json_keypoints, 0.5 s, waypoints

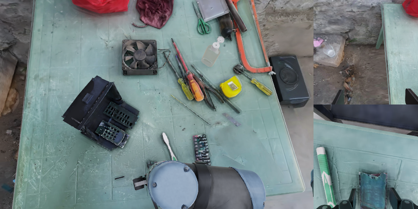R 234 -52 19, 8 1 -100, -16 99 0, 52. L 371 476 421, 48 -2 -88, -1 -100 2, 87. Camera 218 -12 692, 33 -9 -94, -11 -99 5
{"right": {"points": [223.4, -53.8, 138.5, 239.2, -87.9, 19.0, 227.8, -16.7, 18.9]}, "left": {"points": [314.3, 478.9, 526.3, 370.8, 423.0, 421.7, 372.2, 530.0, 420.0]}}

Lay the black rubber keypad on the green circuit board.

{"right": {"points": [244.6, -113.5, 179.8, 253.1, -153.1, 60.0, 246.9, -73.9, 59.8]}}
